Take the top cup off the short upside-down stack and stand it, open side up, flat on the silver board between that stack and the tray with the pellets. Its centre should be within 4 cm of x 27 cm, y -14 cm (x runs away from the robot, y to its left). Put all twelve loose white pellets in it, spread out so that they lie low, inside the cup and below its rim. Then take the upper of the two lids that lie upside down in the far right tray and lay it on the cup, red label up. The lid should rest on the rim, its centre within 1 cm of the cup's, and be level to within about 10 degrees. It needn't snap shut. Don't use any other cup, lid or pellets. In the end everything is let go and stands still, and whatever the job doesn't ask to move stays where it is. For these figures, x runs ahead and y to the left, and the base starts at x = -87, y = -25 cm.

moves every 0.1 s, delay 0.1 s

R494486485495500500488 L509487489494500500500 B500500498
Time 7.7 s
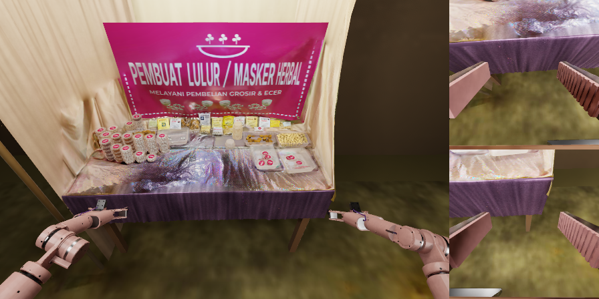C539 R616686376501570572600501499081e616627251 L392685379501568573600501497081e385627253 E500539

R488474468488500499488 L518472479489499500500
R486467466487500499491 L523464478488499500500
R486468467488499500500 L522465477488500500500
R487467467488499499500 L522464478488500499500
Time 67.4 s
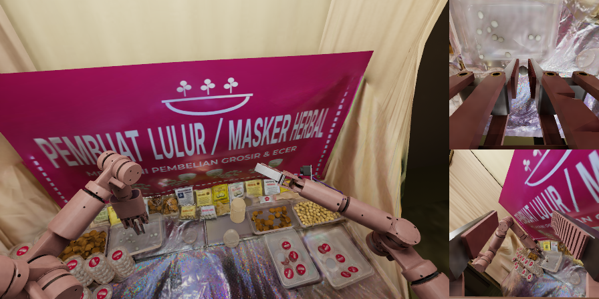C539 R518592348413487547529565571068e618624254 L425678353500600501596500528012e405613294 E500539

L547525515506507499500e518498499
L556528516508508498500e521497498
L561527513509510498500e522496497
L561524509509511498500e522495497
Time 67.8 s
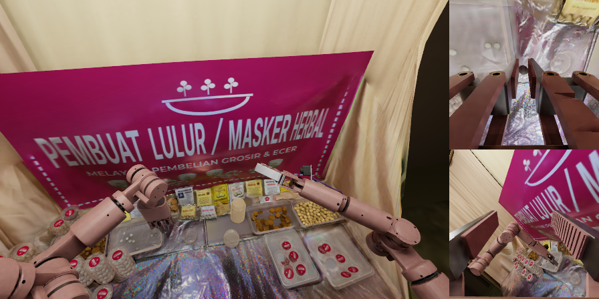C539 R518592348413487547529565571068e618624254 L445689359503599512598495518012e412612293 E500539

L557519506508510497500e520495497
L545514502506508497500e516496498
L527507500503506498500e510497499
L510503499e504498500
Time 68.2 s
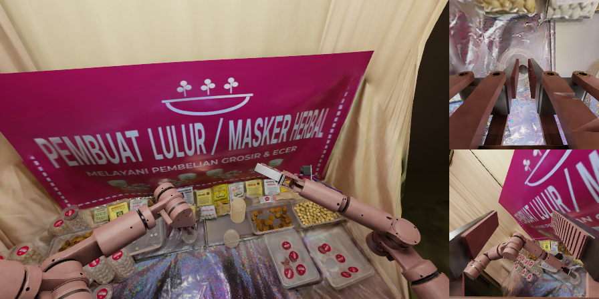C539 R518592348413487547529565571068e618624254 L466696361510597521599489504012e419611292 E500539

L502500500
hold
hold
hold
L500500500501500500514
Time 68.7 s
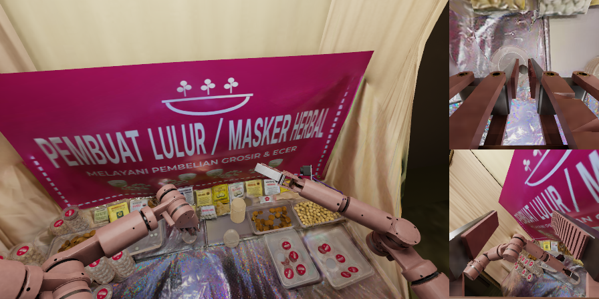C539 R518592348413487547529565571068e618624254 L468697361510597521599489503012e420611292 E500539

L500500500500500500511
L500501500500500500508
hold
hold
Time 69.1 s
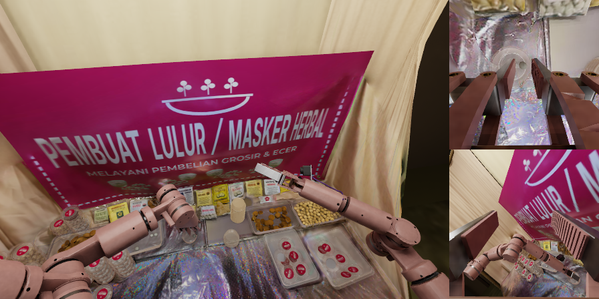C539 R518592348413487547529565571068e618624254 L468696361510597522599489502022e419611292 E500539

hold
L484484495497505503500
L468468490495510505500
L463463491495511505500
L463463491494511505500
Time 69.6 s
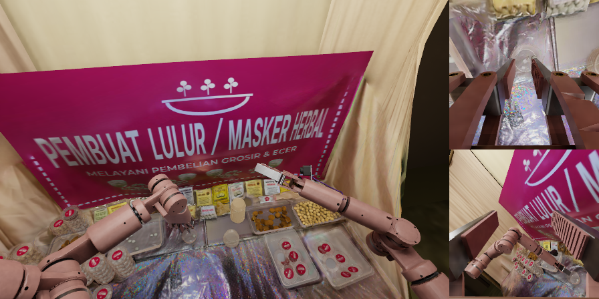C539 R518592348413487547529565571068e618624254 L459687359507598516600494493022e416611293 E500539

L463463491494511505500
L463462491495511505500
L479479496498506503500
L495495501
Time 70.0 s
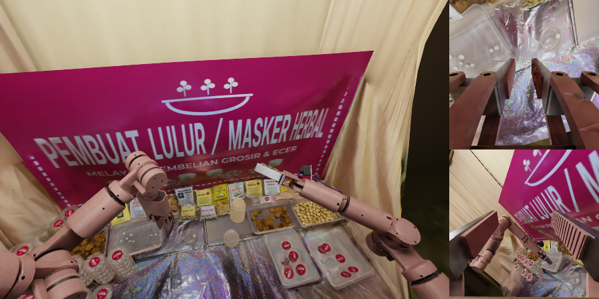C539 R518592348413487547529565571068e618624254 L444673354501600507597500478022e410610297 E500539

hold
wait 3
L490509504499500500500e494500501
L462531513497501501500e481501503
L429552519495501502500e467501505
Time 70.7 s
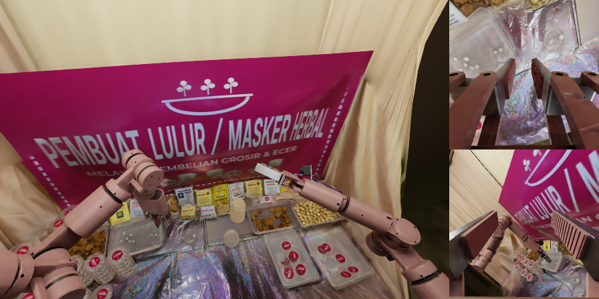C539 R518592348413487547529565571068e618624254 L440676356501600506597500476022e407610298 E500539

L410560518495499501500e461500505
L412551511496498501500e464498503
L438532505498498500500e476498502
L475512501e490499501
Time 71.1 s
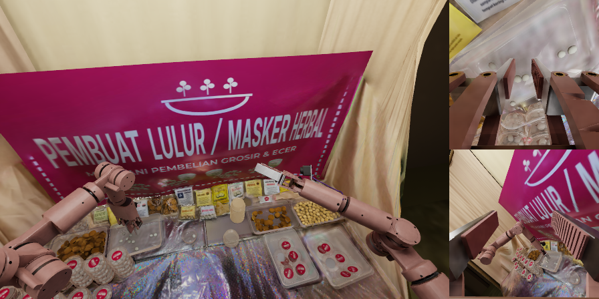C539 R518592348413487547529565571068e618624254 L406698363500600500597500476022e394611300 E500539

L495502500
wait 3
L501501500
L501502500
L501502500499499501500
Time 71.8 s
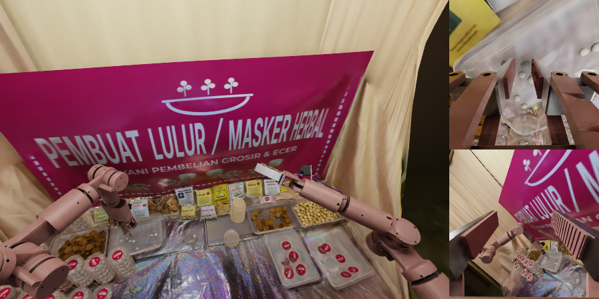C539 R518592348413487547529565571068e618624254 L403700363500600500597500476022e392610300 E500539

L501502501
L502501501
L501502500
L500502500
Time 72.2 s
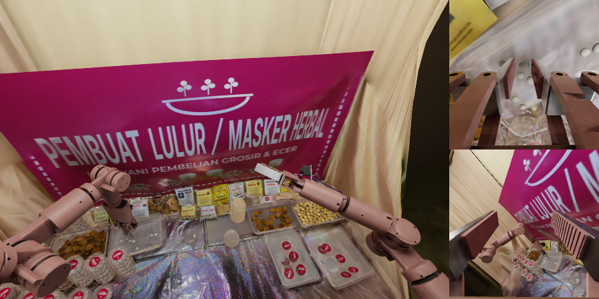C539 R518592348413487547529565571068e618624254 L404701363500600499597500477022e392610301 E500539

L500502500
L500503500
L500503500
L500502500
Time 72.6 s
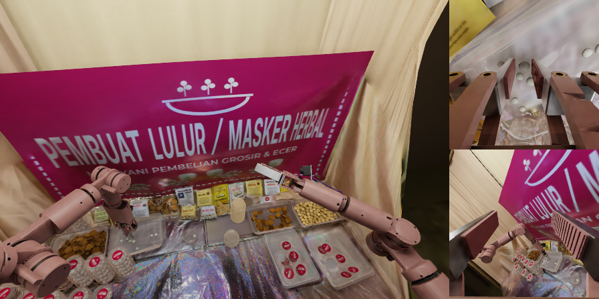C539 R518592348413487547529565571068e618624254 L404702363500600499597500477022e392610301 E500539

L501502501
L500503501
hold
hold
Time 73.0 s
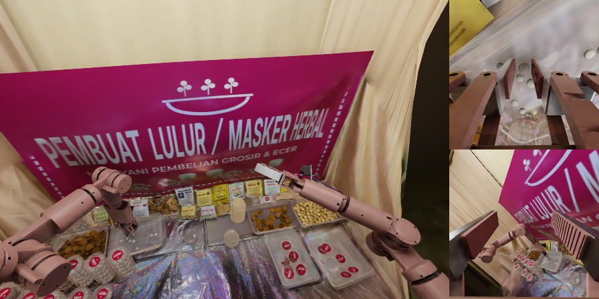C539 R518592348413487547529565571068e618624254 L404703363500600499597500477022e392610301 E500539

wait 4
L500500500500500500495
L500500500500500500495
L500500500500500500495
L500500500500500500490
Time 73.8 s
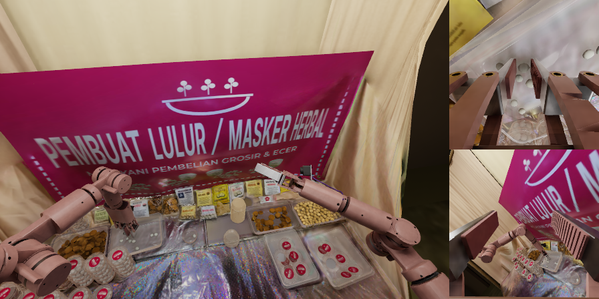C539 R518592348413487547529565571068e618624254 L404703363500600499597500477019e393610301 E500539

L500500500500500500495
L499500500500500500492
L500500500500500500495
L500500501500500500495
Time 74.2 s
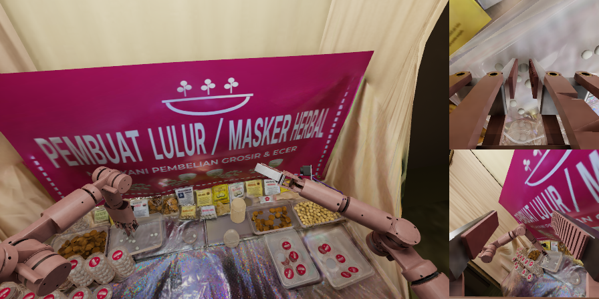C539 R518592348413487547529565571068e618624254 L404703363500600499597500477015e393609301 E500539

L504479501500500500505
L508458501
L521456506
L532461507
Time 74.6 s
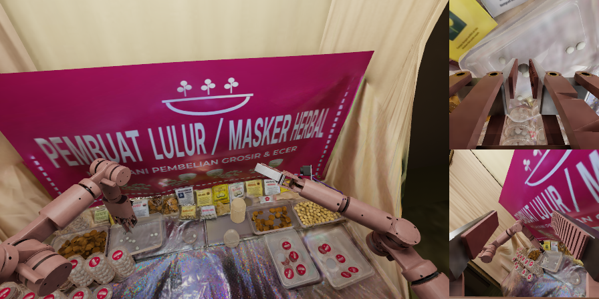C539 R518592348413487547529565571068e618624254 L407692363500600498597500477015e394609302 E500539

L537463508
L537463509
L522478505
L507494502
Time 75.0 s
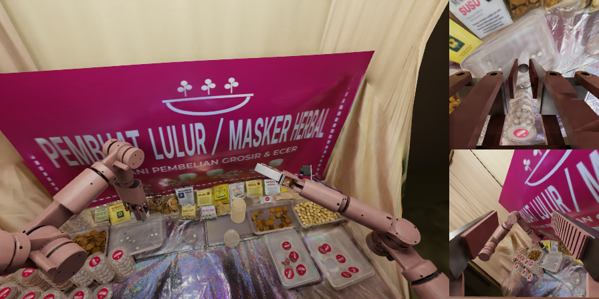C539 R518592348413487547529565571068e618624254 L421677366500600499597500477015e402604306 E500539

hold
hold
hold
L504504500501499500500e503501498
L518514502503495500500e510505493
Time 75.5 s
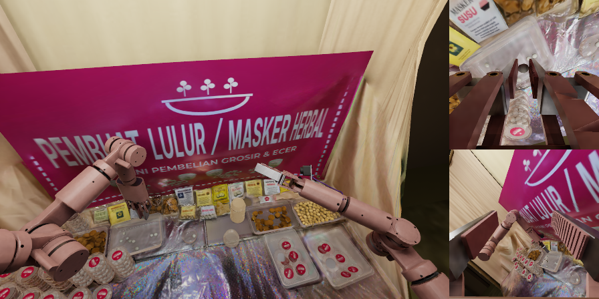C539 R518592348413487547529565571068e618624254 L422677366500600500597500477015e404604306 E500539

L536526502505491499500e520508488
L552533500508490498500e527510481
L563534496509489496500e531510477
L569529493509490494500e532508476
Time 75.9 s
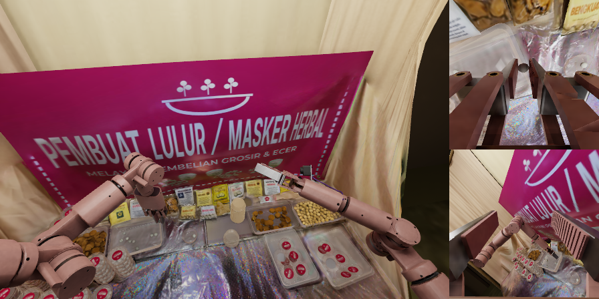C539 R518592348413487547529565571068e618624254 L439688368502599510600499492015e412607300 E500539

L568522492508492493500e529505479
L558514491506495493500e523502483
L537507493504498495500e514501489
L515503496e505500496
